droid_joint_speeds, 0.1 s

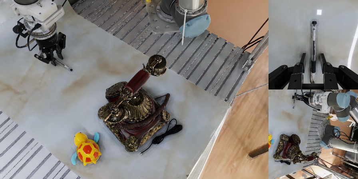R joints -34 -78 103 -114 -90 -126, 504 -210 14, -1 0 -100, 100 7 -1, 33. Camera 767 332 750, -40 -27 -87, -60 80 3

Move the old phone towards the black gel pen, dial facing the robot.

[-0.02, -0.09, -0.32, 0.55, 0.15, 0.04, 0.64]
